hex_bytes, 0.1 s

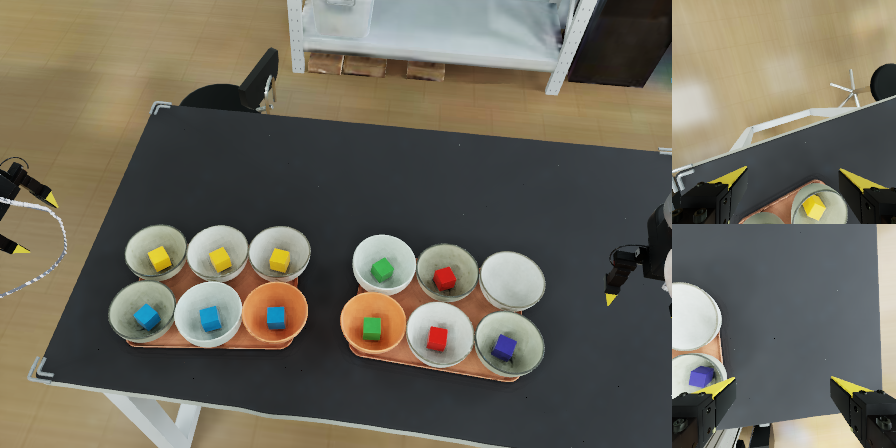R 460 758 393, 0 100 0, 98 0 -22, 83. L -503 766 542, 10 97 24, 37 -26 89, 84. Camera 940, 0 82 58, 100 0 0

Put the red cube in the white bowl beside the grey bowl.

done
